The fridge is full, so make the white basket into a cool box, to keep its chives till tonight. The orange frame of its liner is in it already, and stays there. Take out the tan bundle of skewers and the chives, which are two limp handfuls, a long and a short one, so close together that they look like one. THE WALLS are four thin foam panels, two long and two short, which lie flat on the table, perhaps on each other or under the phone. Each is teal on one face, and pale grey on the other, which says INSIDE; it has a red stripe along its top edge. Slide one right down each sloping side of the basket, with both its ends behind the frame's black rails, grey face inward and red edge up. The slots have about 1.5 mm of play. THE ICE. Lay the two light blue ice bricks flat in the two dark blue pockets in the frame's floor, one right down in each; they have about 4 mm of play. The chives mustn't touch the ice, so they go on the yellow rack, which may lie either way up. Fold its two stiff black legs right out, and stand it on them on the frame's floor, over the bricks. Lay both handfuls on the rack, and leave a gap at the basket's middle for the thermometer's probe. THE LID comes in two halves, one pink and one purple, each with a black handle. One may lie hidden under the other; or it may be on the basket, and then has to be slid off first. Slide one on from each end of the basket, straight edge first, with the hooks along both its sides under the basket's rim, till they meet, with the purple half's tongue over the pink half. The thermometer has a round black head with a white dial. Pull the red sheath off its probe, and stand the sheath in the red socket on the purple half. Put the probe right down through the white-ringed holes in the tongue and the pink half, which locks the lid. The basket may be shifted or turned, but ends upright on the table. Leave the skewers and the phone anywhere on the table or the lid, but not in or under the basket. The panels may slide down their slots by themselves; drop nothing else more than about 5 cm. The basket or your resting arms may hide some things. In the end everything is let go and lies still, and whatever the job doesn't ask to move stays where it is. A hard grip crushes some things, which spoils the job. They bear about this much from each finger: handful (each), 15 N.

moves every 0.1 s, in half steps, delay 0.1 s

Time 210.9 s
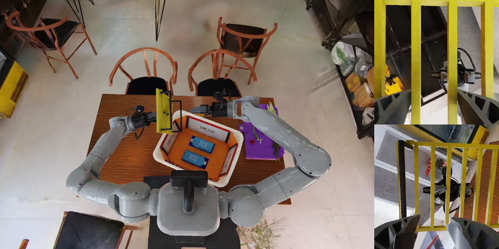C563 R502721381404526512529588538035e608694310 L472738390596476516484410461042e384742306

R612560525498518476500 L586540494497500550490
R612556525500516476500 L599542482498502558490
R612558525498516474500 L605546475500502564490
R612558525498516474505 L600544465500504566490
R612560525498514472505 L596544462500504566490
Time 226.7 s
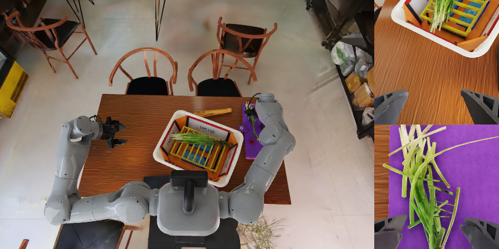C563 R598809423501596527600501492061e585706340 L420752368549583527517522404055e377728278

R506522504498500496495
R506510500498500498495
R502502498500500500494
R504502498500500498494
R504502498500502498494
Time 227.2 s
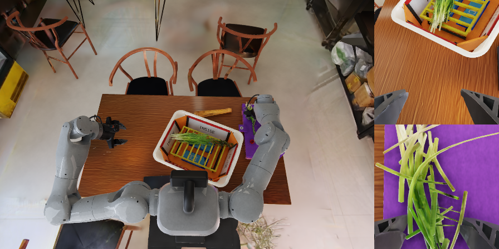C563 R597813424501597526600501492053e582710342 L420752368549583527517522404055e377728278

R504500500500502500494
R500500500500500500494
R502500500500500500494
R502502498500500500494
R502502498500500500494
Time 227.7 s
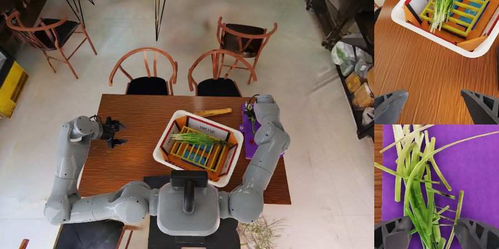C563 R598813424502597526600500492043e582710342 L420752368549583527517522404055e377728278

R500500500500500500494
R500500500500500500495
hold
hold
R500500500500500500507
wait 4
R500484500
R500470500
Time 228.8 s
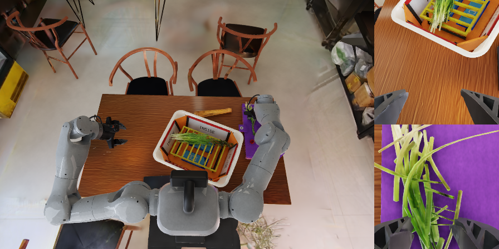C563 R598813424502597526600500492039e582709341 L420752368549583527517522404055e377728278

R500430502
R500400500
R481382491500484502500
R464382472500468504500
R431406458500462506500
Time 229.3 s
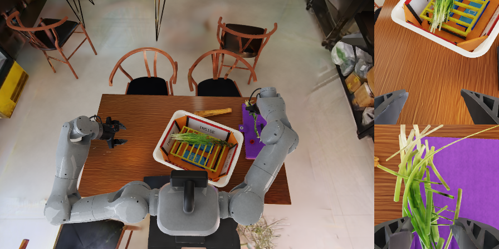C563 R595793421499597524600501501039e584695337 L420752368549583527517522404055e377728278

R407426452500462506500e495416456
R390446445498462506500e487426461
R394454441500462502500
R390464437502462502500
R388468435502462502500
